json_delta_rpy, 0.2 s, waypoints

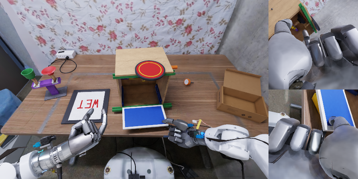R 338 -106 52, 42 90 -9, 8 6 99, 6, tips -51 -156 224, -52 -169 226, -20 -142 134, -1 -145 130, 17 -145 120. L 298 172 215, 94 -9 34, -18 -95 25, 35, tips -77 146 216, -78 192 217, -35 150 115, -16 152 116, 7 157 113. Camera 42 28 609, 68 1 -74, 0 -100 -1

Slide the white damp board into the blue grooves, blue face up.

{"right": {"position": {"x": 43.6, "y": 3.7, "z": -4.1}, "rotation": {"roll": -0.1, "pitch": -0.2, "yaw": 0.1}, "grip": 0.00, "thumb": {"thumb_x": -0.1, "thumb_y": 0.2, "thumb_z": 0.1}, "index": {"index_x": 0.0, "index_y": -0.1, "index_z": 0.1}}, "left": {"position": {"x": 0.3, "y": 0.3, "z": -0.2}, "rotation": {"roll": 0.1, "pitch": 0.0, "yaw": 0.0}, "grip": 0.35, "thumb": {"thumb_x": -0.1, "thumb_y": -0.1, "thumb_z": 0.0}, "index": {"index_x": -0.1, "index_y": 0.4, "index_z": 0.0}}}
